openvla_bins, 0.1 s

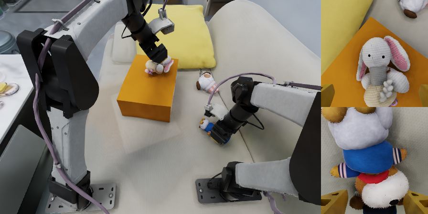R 236 98 587, -10 55 83, 72 -53 44, 58. L -18 -216 573, 39 23 89, 50 76 -42, 90. Camera 559, 1 -58 -82

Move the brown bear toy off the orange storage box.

128 122 121 130 128 128 160 128 128 128 128 128 128 241
